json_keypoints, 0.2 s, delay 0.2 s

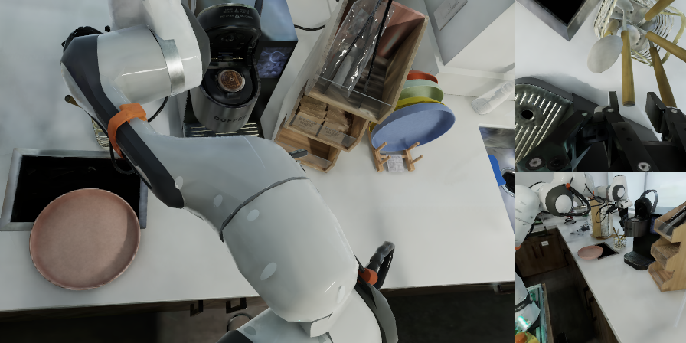R 758 222 190, 17 2 -99, 79 60 15, 33. Camera 300 201 864, 36 -27 -89, -10 -96 25
{"arm": {"points": [738.0, 218.9, 308.2, 736.9, 205.8, 186.0, 779.0, 237.6, 193.9]}}

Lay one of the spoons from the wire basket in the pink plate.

{"arm": {"points": [745.1, 220.5, 265.2, 746.0, 208.8, 142.8, 788.0, 240.2, 151.7]}}
